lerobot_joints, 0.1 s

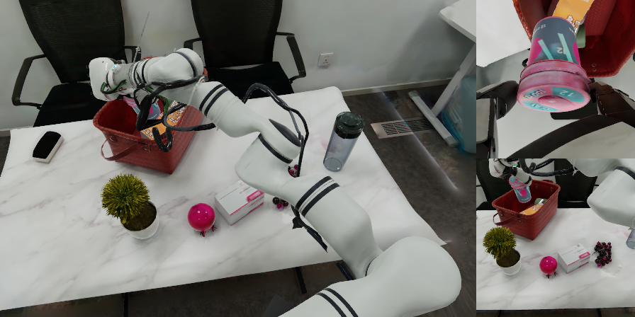R joints 95 -98 -132 21 52 -49 -67, 662 -199 309, 10 -76 -64, 99 15 -2, 74, tips 46 39 153, 45 139 164, 17 89 88, 0 92 82, -18 95 79. Camera 117 220 849, 31 -53 -79, -86 -51 0
{"j1.pos": 94.7, "j2.pos": -98.3, "j3.pos": -132.3, "j4.pos": 21.1, "j5.pos": 52.4, "j6.pos": -49.1, "j7.pos": -66.8, "grip.pos": 79, "thumb_x.pos": 46.5, "thumb_y.pos": 38.8, "thumb_z.pos": 153.0, "index_x.pos": 45.3, "index_y.pos": 138.7, "index_z.pos": 164.1, "middle_x.pos": 17.2, "middle_y.pos": 88.7, "middle_z.pos": 87.7, "ring_x.pos": -0.1, "ring_y.pos": 91.8, "ring_z.pos": 82.0, "little_x.pos": -18.3, "little_y.pos": 95.2, "little_z.pos": 78.6}

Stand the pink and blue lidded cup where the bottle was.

{"j1.pos": 93.1, "j2.pos": -89.2, "j3.pos": -129.2, "j4.pos": 30.5, "j5.pos": 57.4, "j6.pos": -56.7, "j7.pos": -72.1, "grip.pos": 33, "thumb_x.pos": 46.5, "thumb_y.pos": 38.8, "thumb_z.pos": 153.0, "index_x.pos": 45.3, "index_y.pos": 138.8, "index_z.pos": 164.1, "middle_x.pos": 17.2, "middle_y.pos": 88.7, "middle_z.pos": 87.7, "ring_x.pos": -0.1, "ring_y.pos": 91.8, "ring_z.pos": 82.0, "little_x.pos": -18.3, "little_y.pos": 95.2, "little_z.pos": 78.6}
